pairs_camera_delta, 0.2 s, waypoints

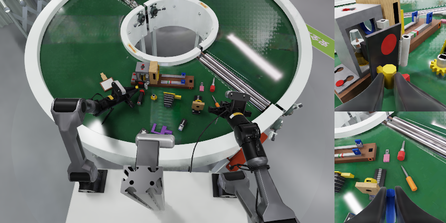R 229 -30 810, -7 -44 90, 99 10 13, 11. L -167 -114 1040, 74 -45 50, 62 74 -24, 13. Camera 921, 1 -47 -88

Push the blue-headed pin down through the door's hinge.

R: position x=-18 y=-19 z=-32 rotation rx=+10.2 ry=+1.0 rz=-8.8 grip=-11 | L: position x=-1 y=-11 z=-8 rotation rx=+1.3 ry=+2.9 rz=-1.1 grip=-13
